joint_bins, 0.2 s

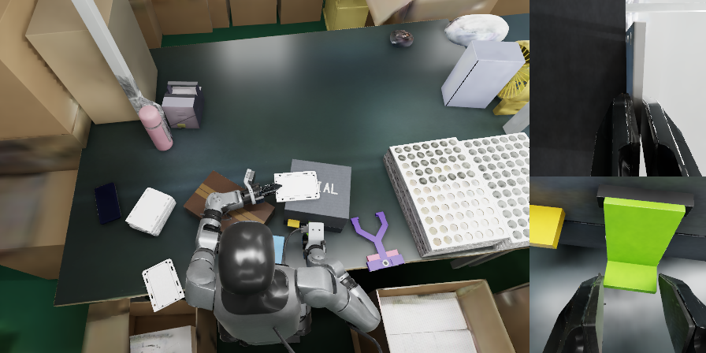R joints 17 -43 14 -44 63 34 -48, 205 -185 45, 71 -6 -70, -8 -100 0, 38. L joints -59 12 -7 53 -87 66 -17, 349 -79 148, 26 -97 1, 0 1 100, 6. Camera -131 -30 1120, 47 0 -88, -5 -100 -2

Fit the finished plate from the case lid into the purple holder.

129 127 128 126 129 128 127 103 128 128 128 128 128 128 128 0
